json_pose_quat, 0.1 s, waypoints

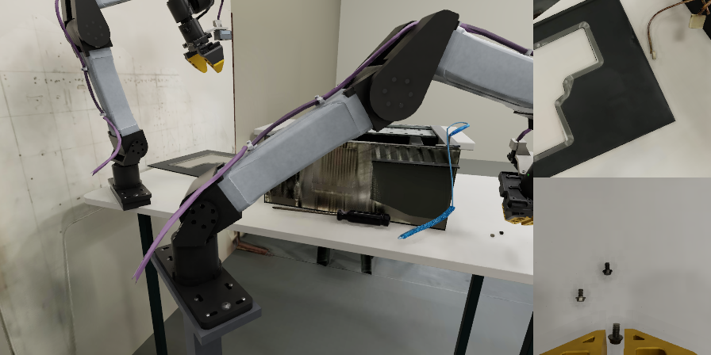R 522 -444 57, 48 31 -82, 56 -83 2, 5. L 272 272 326, 47 0 -88, -2 -100 -1, 93. Camera -134 -599 289, 54 78 -30, 82 -57 0
{"right": {"position": [0.522, -0.444, 0.057], "rotation": [0.079, -0.910, -0.284, -0.291], "gripper": 0.005}, "left": {"position": [0.272, 0.272, 0.326], "rotation": [0.003, -0.970, 0.011, -0.243], "gripper": 0.093}}

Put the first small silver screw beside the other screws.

{"right": {"position": [0.528, -0.434, 0.025], "rotation": [0.112, -0.909, -0.286, -0.282], "gripper": 0.000}}
